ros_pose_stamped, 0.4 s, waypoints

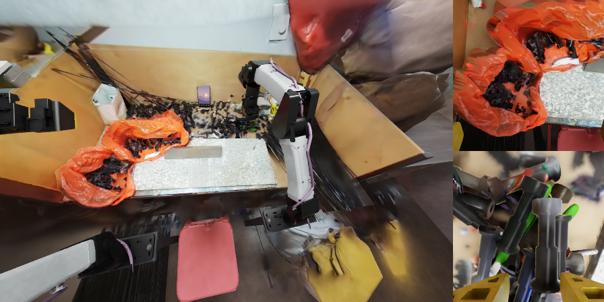R 482 -255 84, 3 -15 -99, -100 -9 -2, 35. L 274 342 308, 46 0 -89, 1 -100 0, 94. Camera 8 -6 550, 51 -16 -85, -18 -98 8
right_pose: {position: {x: 0.4817, y: -0.2550, z: 0.0836}, orientation: {x: 0.735, y: -0.673, z: 0.064, w: 0.045}}
right_gripper: {position: 0.0352}
left_pose: {position: {x: 0.2736, y: 0.3416, z: 0.3084}, orientation: {x: 0.972, y: 0.003, z: 0.234, w: 0.000}}
left_gripper: {position: 0.0944}

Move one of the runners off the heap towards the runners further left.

right_pose: {position: {x: 0.4729, y: -0.2692, z: 0.0511}, orientation: {x: 0.729, y: -0.680, z: 0.056, w: 0.063}}
